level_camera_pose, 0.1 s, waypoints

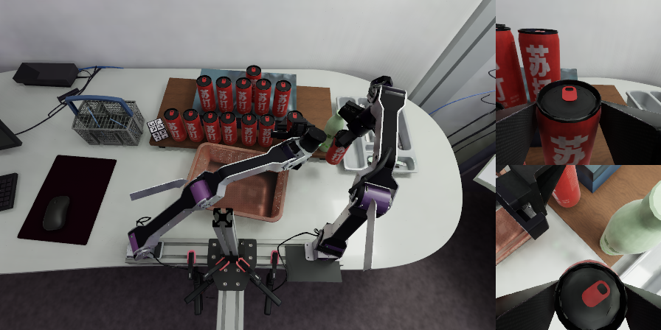R 312 719 478, -17 97 17, 76 2 65, 55. L 162 732 571, 4 27 96, 100 0 -4, 55. Camera 940, 0 88 47, 100 0 0
R578680369483597517576502565055 L540683393504527596600500496055

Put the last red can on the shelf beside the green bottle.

R578679370483597518576501565014 L540683393504526596600501496014
